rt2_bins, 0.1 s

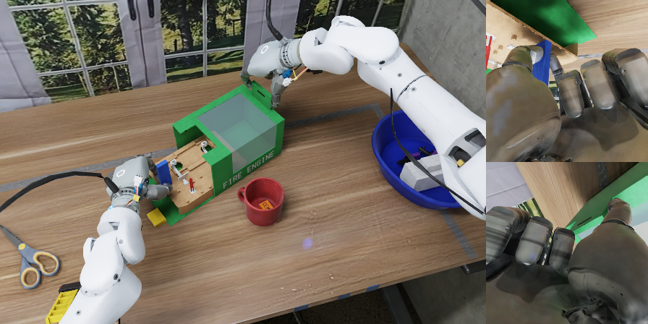R 736 -197 161, 21 -25 -94, -91 -41 -9, 66, tips -66 -125 235, -64 -207 236, -23 -142 136, -2 -144 133, 17 -151 126. L 625 82 55, 22 -35 -91, 90 43 5, 8, tips -73 154 215, -73 170 216, -45 148 126, -24 150 123, -4 157 116. Camera 39 67 852, 59 -17 -79, -28 -96 0

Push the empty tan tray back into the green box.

0 127 131 128 128 128 128 195 128 128 128 128 128 128 128 128 128 128 128 128 128 128 128 131 121 128 128 128 128 255 128 128 128 128 128 128 128 128 128 128 128 128 128 128 128
